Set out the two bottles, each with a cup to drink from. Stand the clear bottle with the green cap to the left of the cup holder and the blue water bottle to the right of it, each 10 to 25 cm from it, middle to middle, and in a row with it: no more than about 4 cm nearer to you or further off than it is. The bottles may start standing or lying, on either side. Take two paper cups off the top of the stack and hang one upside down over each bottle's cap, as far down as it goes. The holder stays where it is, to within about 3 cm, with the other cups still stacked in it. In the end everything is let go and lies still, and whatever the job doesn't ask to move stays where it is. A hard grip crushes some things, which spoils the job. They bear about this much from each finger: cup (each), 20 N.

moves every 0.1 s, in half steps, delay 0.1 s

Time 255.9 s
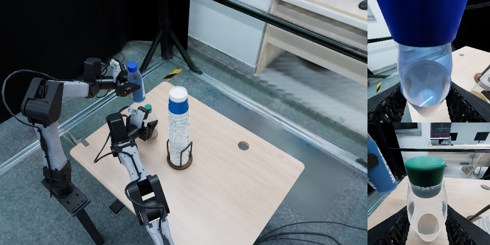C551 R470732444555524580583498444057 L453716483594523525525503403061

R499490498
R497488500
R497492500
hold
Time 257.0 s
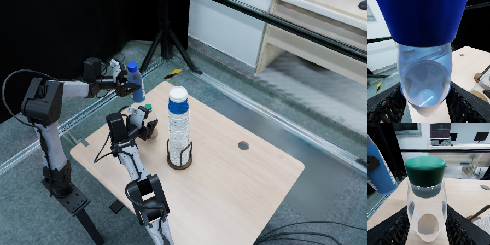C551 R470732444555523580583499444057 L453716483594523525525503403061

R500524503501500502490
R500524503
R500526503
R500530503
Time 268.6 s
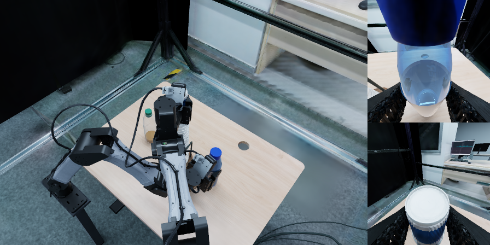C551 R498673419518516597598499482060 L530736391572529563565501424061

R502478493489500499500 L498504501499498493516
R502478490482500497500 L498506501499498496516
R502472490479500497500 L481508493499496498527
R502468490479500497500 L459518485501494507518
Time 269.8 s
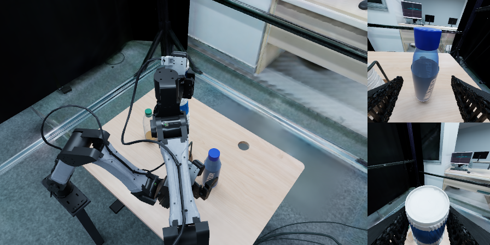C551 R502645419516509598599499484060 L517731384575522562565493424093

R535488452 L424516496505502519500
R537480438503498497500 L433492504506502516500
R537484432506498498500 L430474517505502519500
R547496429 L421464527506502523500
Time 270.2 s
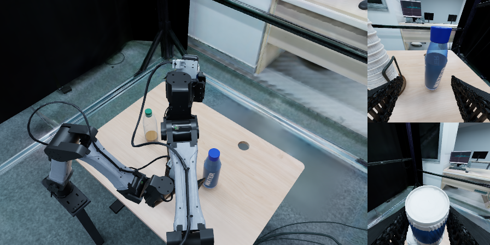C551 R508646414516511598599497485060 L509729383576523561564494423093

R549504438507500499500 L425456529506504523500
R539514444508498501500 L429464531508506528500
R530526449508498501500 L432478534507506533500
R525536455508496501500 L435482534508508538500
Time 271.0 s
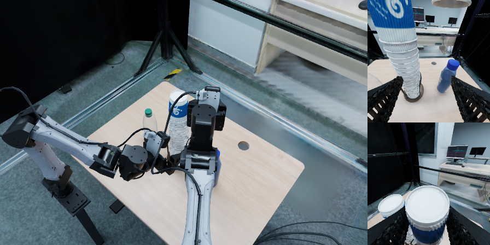C551 R523666403518514597598498482060 L492702394575524561564495423090

R518538459510498499500 L463460528504512530500
R509514467510496499500 L474474516503512526500
R507516468510498499500 L477470516504512523495
R507520468510498499500 L480470517504512523495
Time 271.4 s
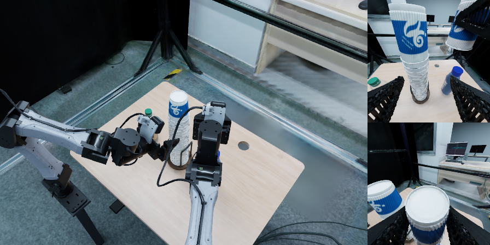C551 R526673401518514597598498482060 L489693398576525560563496423087

R512540464507500499500 L481454524502510522500
R508530470 L483460517503510519500
R505524472504500499500 L483464514501510517500
R502516472507498499500 L483476511503510519500
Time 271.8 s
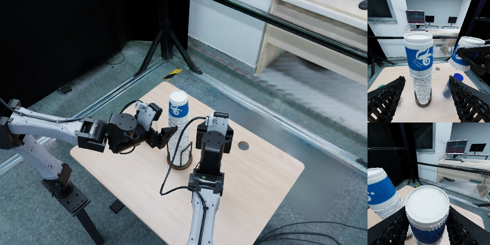C551 R528682398518515597598498482060 L489683403576524560563495422085

R502516472 L487480513503510519500
R504516473504500499500 L488480510501508517500
R499504477 L488492505501508517500
R498502478 L488498502502508514500
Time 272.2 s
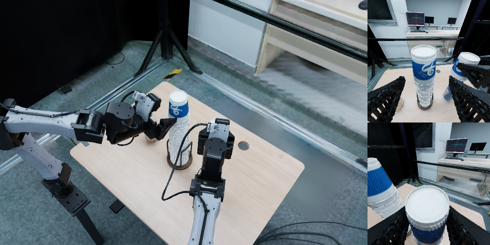C551 R530687397518516597598498482060 L488676406577523560562495422085

R498504478503500500500 L490504503503508516500
R498508478 L490502503502506514500
R498508478 L490496503502506514500
R498510478501500502500 L490494503500506513500
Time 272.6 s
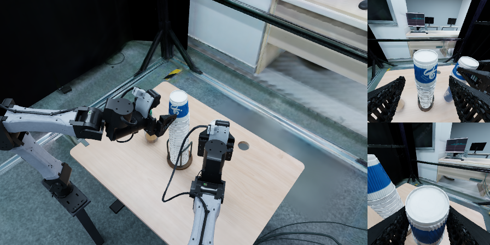C551 R530689396518516597598498482060 L488673407577523560563495422085

R498512478 L490498503500506513500
R498508478 L491504502502506514500
R498504478 L493510498502506514500
R497498481 L492512496502506514500
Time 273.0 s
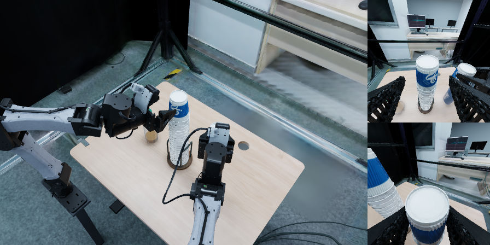C551 R530692396518517597598498482060 L488671408577522560563494422085

R497494481 L493516495500506516500
R496494483 L492516496500506516500
R495494481 L492516496500506516500
R495496481 L493516495500506516500
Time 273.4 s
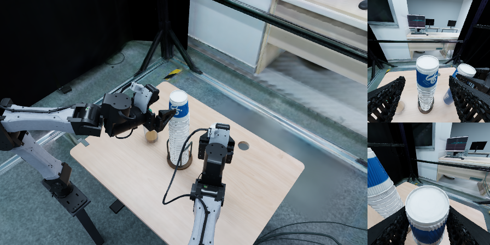C551 R530692396518517597598498482060 L488671408577522560563494422085

R497494484 L495516497502506514500
R498492491 L495514497502504512500
R499496496 L494512500502504509500
L494506500
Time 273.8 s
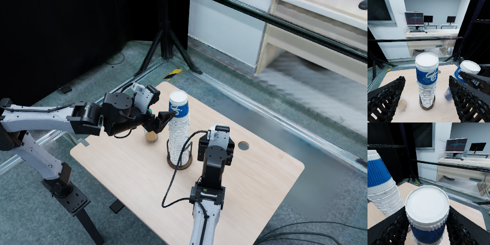C551 R530690394518515597598498482060 L487673407577527558561498421085

hold
hold
hold
hold
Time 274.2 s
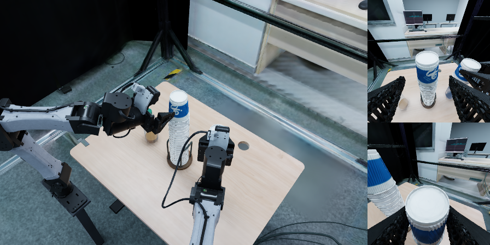C551 R530691394518515597598498482060 L487673407577527558560499420085

hold
hold
R497512500502500499500 L522504510500500497500
R496522498506500498500 L539504519499504496500
R494548500 L554512533499502496495
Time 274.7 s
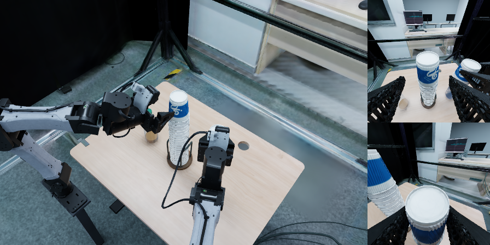C551 R530693393518515597598498482060 L487673409577527558560499420085

R493560501503500500500 L565520537499502498495
R495558507 L564514530500502497495
R496558511 L556504523500504494495
R499564514500500500500 L545496520502502493495
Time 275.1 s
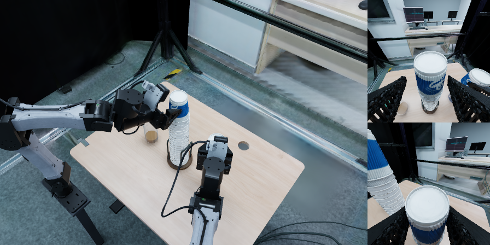C551 R530701392518514597598499482060 L493678415576530558561500421077

R499570511496500501500 L539494519500500494495
R499560511 L534494513500500494495
R497548513 L529494507500502494495
R496544511497500500500 L522496505500502494495
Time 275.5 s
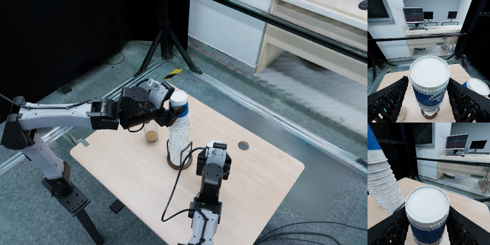C551 R530709392518515597598499482060 L496678417576529558561500421070

R496546511494500500500 L521496503500500494495
R496542508493500501500 L519496505500500494495
R498534510494500500500 L519498505502500496495
R496530508494500500515 L517498504500500497495
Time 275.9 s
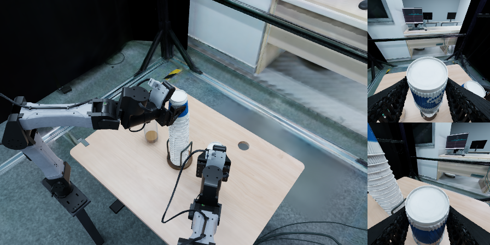C551 R530712392518515597598499482060 L497678417577528558560499420064

R496530508494500500515 L511496504500500497495
R494534492490500501528 L507494502500500497495
R491538476487500500520 L504496502500500497495
R486532452486500502511 L503498500500500500495
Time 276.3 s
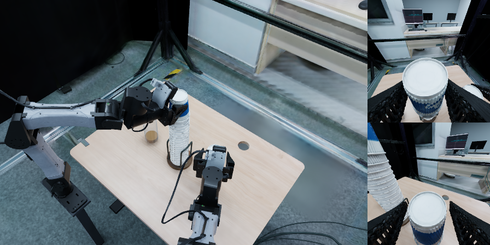C551 R529714390518516597598499482093 L499678417577527558561499420060

R483514433490500501500 L501500502500500500495
R482502426493500501500 L498492501498500504508
R482506429490500501500 L494486500499500508500
R487514443488500502500 L490474498499500514500
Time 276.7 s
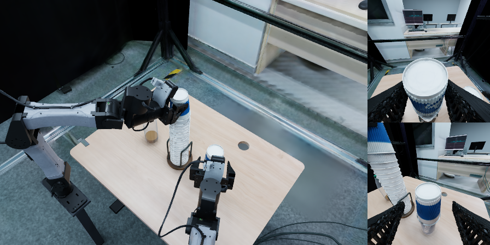C551 R527709379518513597598499481093 L500675418577526558561498421060

R488518455488500502500 L485474497498500520500
R492528475486500502500 L489466496497500521500
R493538488484500503500 L491462495498502520500
R496540498483500501500 L492464494498502520500
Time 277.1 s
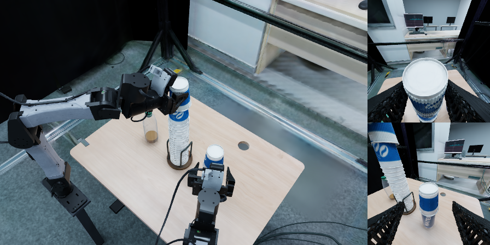C551 R526707374519511598598499481093 L500660418577525558561498421060

R496540498486500502500 L486466499502506514500
R497536500486500502500 L483464504503510510500
R497534500486500502500 L479460510505512506500
R498528501487500500500 L484476506504510507500
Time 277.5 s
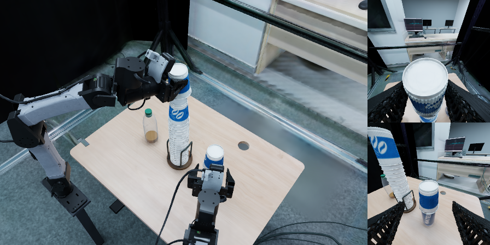C551 R526709373518514597598499481093 L498650420579522557559498419060

R498522501492500499500 L470492517504508505500
R497512503 L458510530504508505500
R497508503 L441512544504504502500
R500506503 L433518541
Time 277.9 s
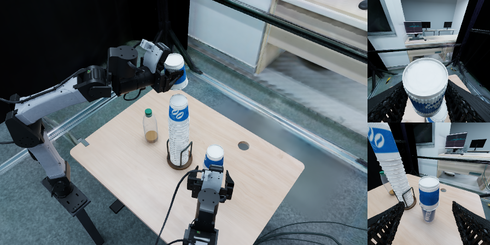C551 R525711373518517597598499482093 L493649427579522557559500419060

R501504502 L436524530503506495500
L444538523503506495500
L456554519502506496500
L462564517500506497500
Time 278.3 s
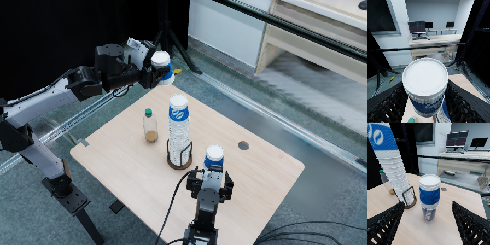C551 R525712373518518597598499482093 L483655435578520559560500420060

L465566514500506497500
L466566513502506496500
L466564510503506495500
L470562507503506495500
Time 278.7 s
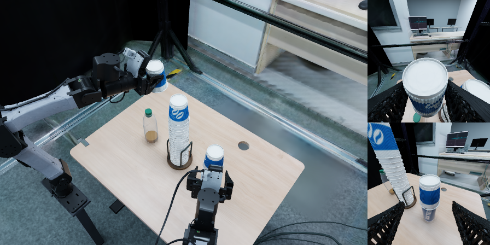C551 R525712373518518597598499482093 L478669440578523559560500420060

L471562506502504496500
L473564505502504496500
L471568503
L477544498502504496500
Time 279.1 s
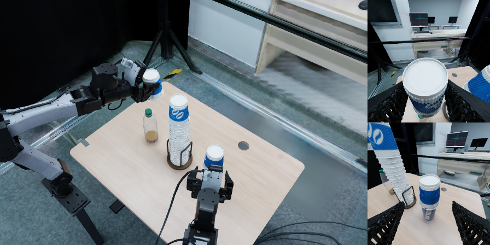C551 R525712373518518597598499482093 L473682444577524559561499421060

L482536497
L485528494502504496500
L482540494
R500496500 L484544493
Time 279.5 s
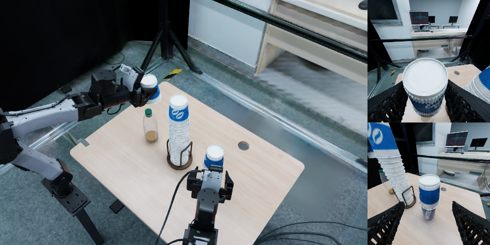C551 R526712373518518597598499482093 L471688445577525559561499421060

R500496500 L485536489500502500500
R500496500 L487526487500502500500
L488520489
R500496500 L487522487498502501500
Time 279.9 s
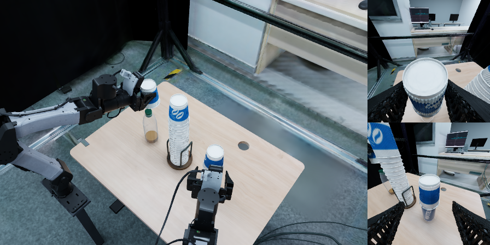C551 R526712373518518597598499482093 L471693446577526559561499421060

L487524487
L487526487
L487528487497502503500
L487522487
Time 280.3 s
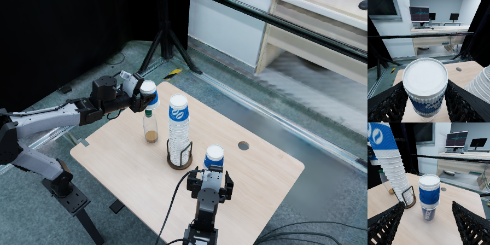C551 R526712373518518597598499482093 L470695446576527559561499421060

L490514488
L491514486
L491514486
L491514486
L491514486
L493510488
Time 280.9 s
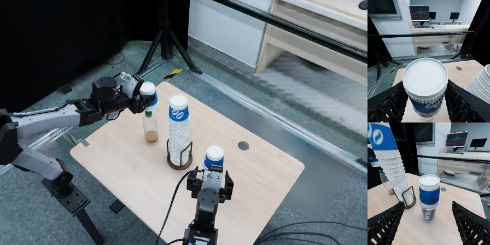C551 R526712373518517597598499482093 L469697445576528558561498421060

L495502491
L499500496
hold
L500504500
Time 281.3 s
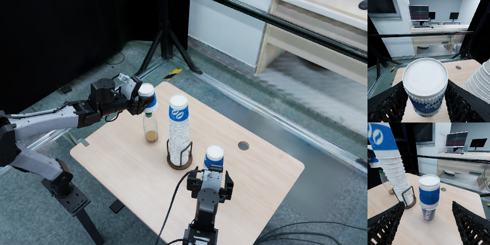C551 R526712373518517597598499482093 L468697444577527558561498421060

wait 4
L501510502505500496500
L503518503509500492500
L501544502508500494500
L503556503506498495500
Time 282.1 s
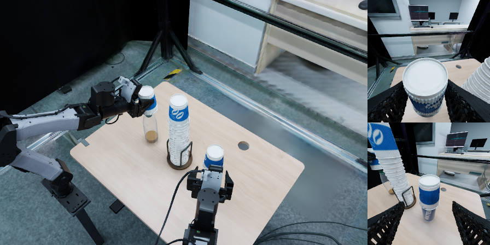C551 R526712373518517597598499482093 L468702444577526558560499420060

L505538506505498496500
L506536508
L508534509
L505548506502498499500
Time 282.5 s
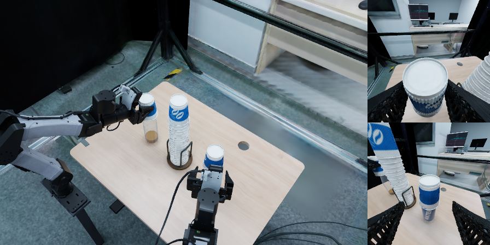C551 R526712373518517597598499482093 L468709444578524558560499420060

L505560506500498503500
L504546507
L504532507
L502526506503498500500
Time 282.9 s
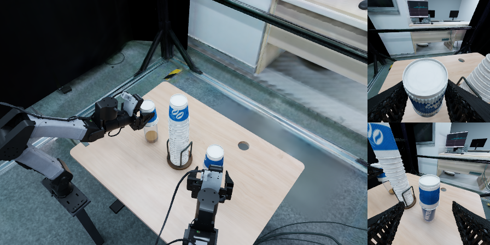C551 R526712373518517597598499482093 L468718443577527558560499420060

L502530506500498503500
L502526506
L502520506
L502512506498498501515
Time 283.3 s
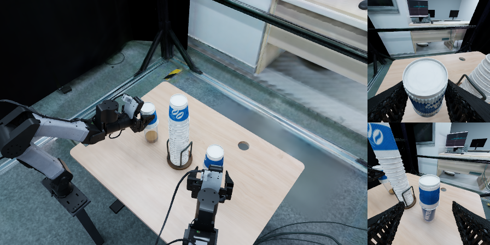C551 R526712373518517597598499482093 L468720443577527558560499420062

L501512504498498501515
L486522493495498507528
L470530480493498511520
L452522465492498512511
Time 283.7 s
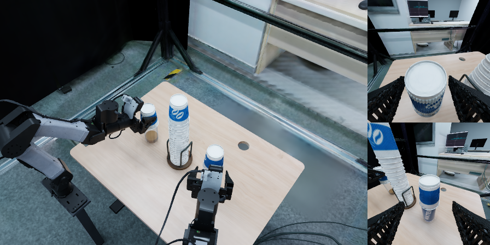C551 R526712373518517597598499482093 L467722442577528558560499420093

L444504458494498508500
L452496465495498507500
L460502471495498507500
L465514474492498509500
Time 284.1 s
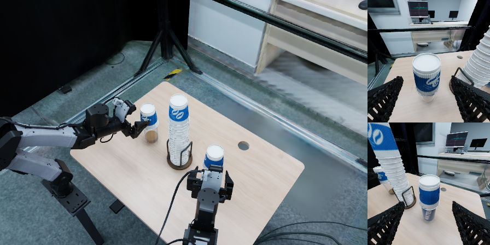C551 R526712373518517597598499482093 L460718437577526558560499420093

L467518476492498509500
L470514480494498508500
L478516487494498508500
L480508485497498505500
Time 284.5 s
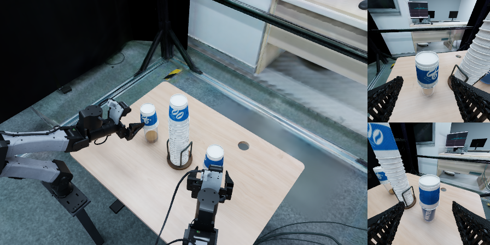C551 R526712373518517597598499482093 L456717434577526558560499420093

L479498484498498501500
L481498487
L486504493
L493516498495498507500
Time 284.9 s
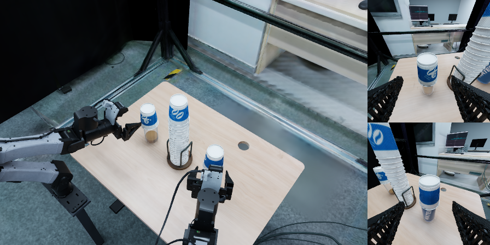C551 R526712373518517597598499482093 L454714432578523558560500420093

L493520498494498508500
L496518498495498507500
L496516498495498507500
L496512498495498504500
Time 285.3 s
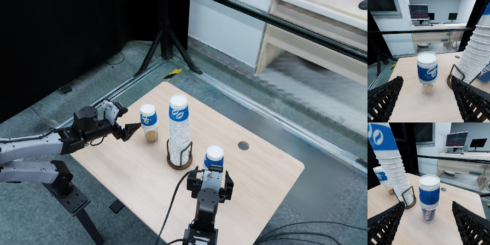C551 R526712373518517597598499482093 L454715432577525558560499420093

L496508501
L496504501
hold
hold
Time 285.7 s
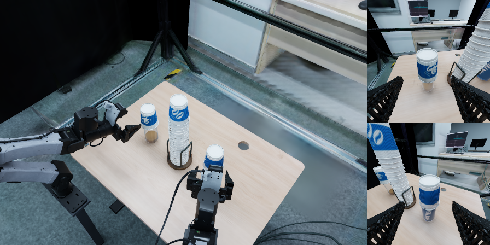C551 R526712373518517597598499482093 L453717432577528558560499420093

hold
hold
hold
hold
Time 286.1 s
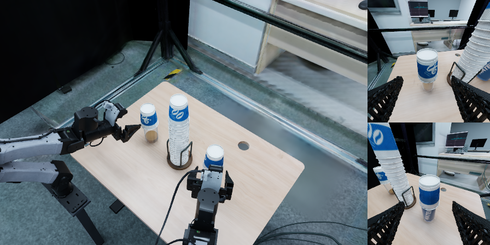C551 R526712373518517597598499482093 L453717431577528558560499420093

hold
hold
hold
hold
